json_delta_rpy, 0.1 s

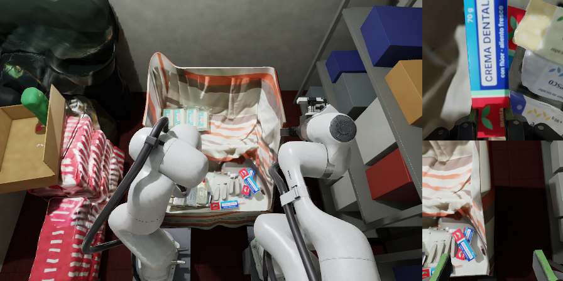R 349 -313 407, 48 -2 -87, -1 -100 2, 91. L 329 156 -41, 6 -15 -99, -95 -31 -1, 30. Camera -135 39 1240, 48 -3 -88, -3 -100 1

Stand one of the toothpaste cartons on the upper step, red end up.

{"left": {"position": {"x": -0.2, "y": 0.3, "z": 6.5}, "grip": 0.00}}
